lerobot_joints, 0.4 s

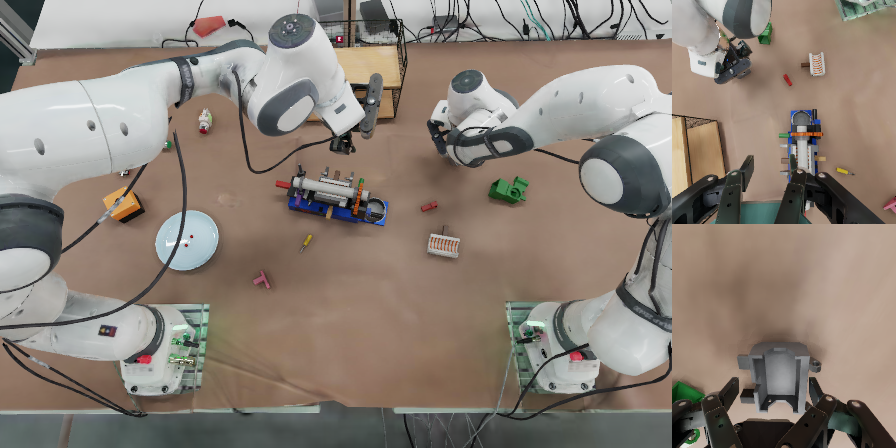R joints 33 30 -11 -119 -19 143 -66, 539 -351 32, 6 -26 -96, 96 28 -2, 83. L joints -10 10 -42 -110 0 134 54, 410 8 316, 9 -28 -96, -97 21 -15, 43. Camera -57 34 1055, 33 2 -94, -1 -100 -2
{"right_j1.pos": 32.6, "right_j2.pos": 29.8, "right_j3.pos": -10.7, "right_j4.pos": -118.7, "right_j5.pos": -19.1, "right_j6.pos": 142.9, "right_j7.pos": -66.0, "right_grip.pos": 100, "left_j1.pos": -9.5, "left_j2.pos": 10.3, "left_j3.pos": -42.1, "left_j4.pos": -109.8, "left_j5.pos": -0.2, "left_j6.pos": 133.9, "left_j7.pos": 53.8, "left_grip.pos": 52}

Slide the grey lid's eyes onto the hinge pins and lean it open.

{"right_j1.pos": 32.3, "right_j2.pos": 31.7, "right_j3.pos": -10.9, "right_j4.pos": -118.1, "right_j5.pos": -19.1, "right_j6.pos": 145.1, "right_j7.pos": -65.8, "right_grip.pos": 100, "left_j1.pos": -9.5, "left_j2.pos": 10.3, "left_j3.pos": -42.1, "left_j4.pos": -109.8, "left_j5.pos": -0.2, "left_j6.pos": 133.9, "left_j7.pos": 53.8, "left_grip.pos": 52}
